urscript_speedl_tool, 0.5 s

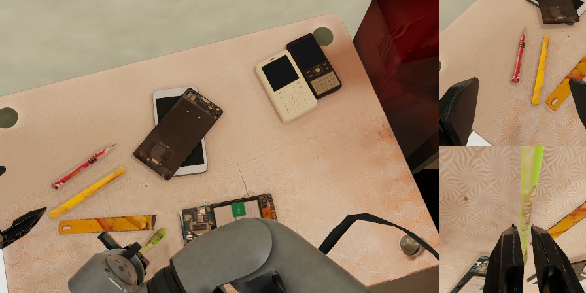R -119 703 74, 1 97 24, -71 -16 68, 11. L -268 645 161, 54 59 60, 75 -1 -66, 79. Camera 735, 0 94 33, 100 0 0

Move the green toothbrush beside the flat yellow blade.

speedl(in_tool([0.014, -0.002, 0.022, 0.00, 0.00, 0.00]), a=5) # right
rq_move(255) # right
speedl(in_tool([0.000, 0.000, 0.000, 0.00, 0.00, 0.00]), a=5) # left
rq_move(0) # left
